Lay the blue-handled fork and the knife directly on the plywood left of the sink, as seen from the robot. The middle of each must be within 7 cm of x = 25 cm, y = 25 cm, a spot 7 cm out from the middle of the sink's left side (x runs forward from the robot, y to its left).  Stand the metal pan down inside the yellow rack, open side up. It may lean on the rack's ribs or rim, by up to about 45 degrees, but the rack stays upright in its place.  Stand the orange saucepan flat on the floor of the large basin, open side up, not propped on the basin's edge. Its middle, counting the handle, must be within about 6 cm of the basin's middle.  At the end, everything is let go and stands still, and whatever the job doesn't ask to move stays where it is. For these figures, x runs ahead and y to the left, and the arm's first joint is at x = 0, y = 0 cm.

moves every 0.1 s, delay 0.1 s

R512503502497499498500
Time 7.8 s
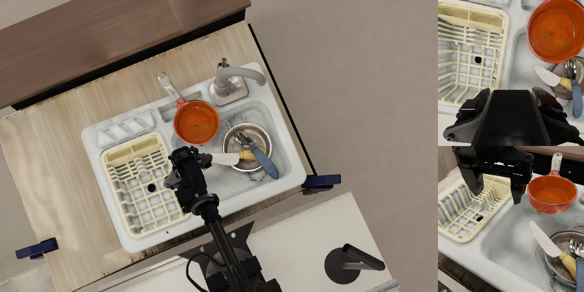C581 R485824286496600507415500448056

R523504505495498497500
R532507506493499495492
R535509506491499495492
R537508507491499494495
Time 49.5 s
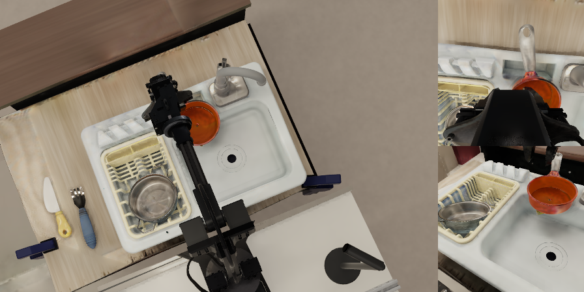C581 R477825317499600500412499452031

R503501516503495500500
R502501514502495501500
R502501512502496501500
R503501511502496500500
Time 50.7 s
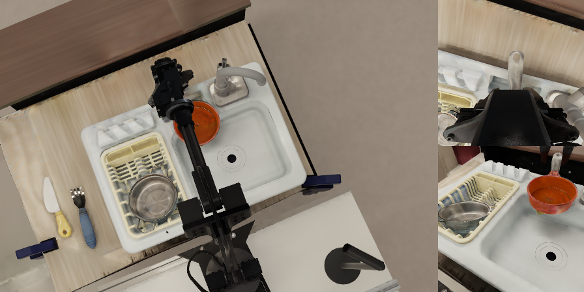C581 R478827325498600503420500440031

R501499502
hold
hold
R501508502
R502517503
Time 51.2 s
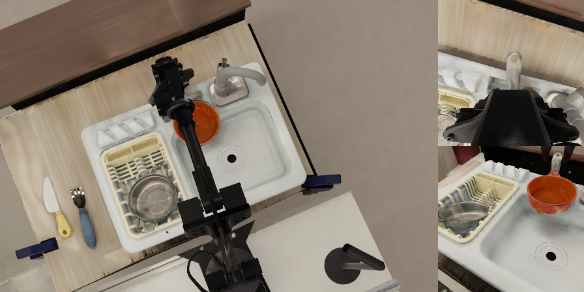C581 R478827326497600505420501440031

R502523500
R502524498
R501519496
R501512496
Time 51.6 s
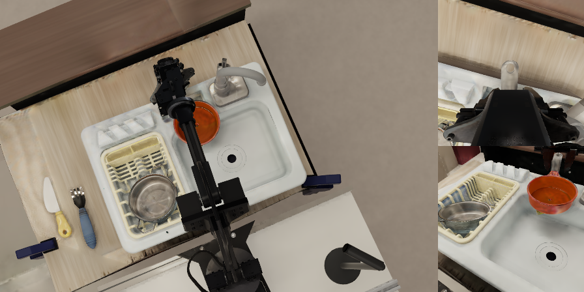C581 R478833328497600507420501440031

R501506497498500499468
R501504497498500499468
R502504497498500499481
R501503497498500499481
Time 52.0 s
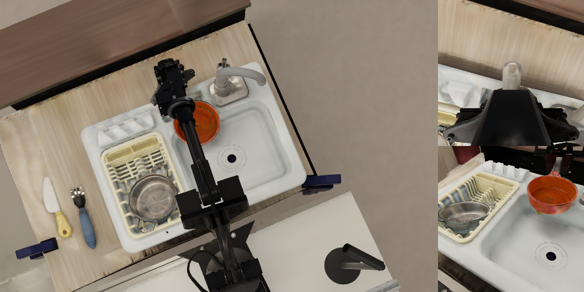C581 R478835328497600506420501440020

R501503497498500499481
R500495497498498499490
R500486499499497500490
R499479500499496499490
R498474502500497500490
R498481502
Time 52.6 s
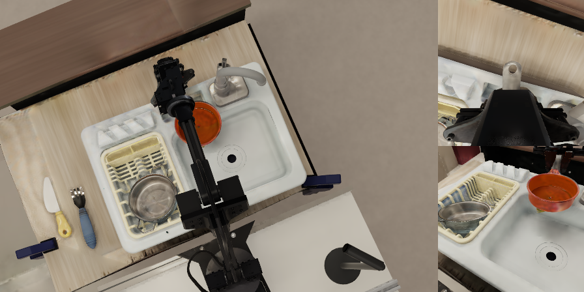C581 R478831327498600502422499437020

R499490500
R500493499
R499493500
R499493500
R500493499
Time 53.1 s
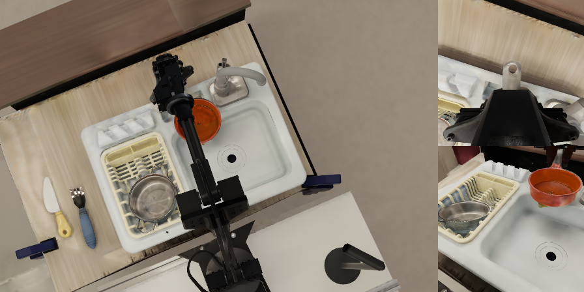C581 R478830327498600501422499437020

R500495500
R499497500
hold
hold
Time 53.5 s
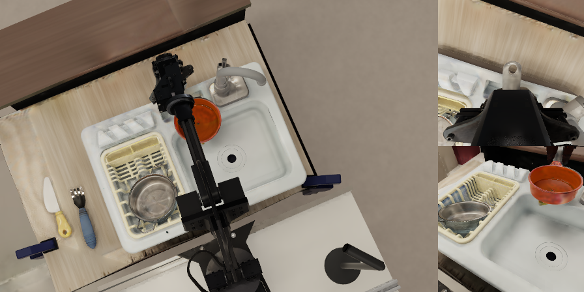C581 R478829327498600502422500437020

hold
R506500490500495499490
R512501479499490499490
R517503471499488499490
R521506468499488499490
R520505471500489499490
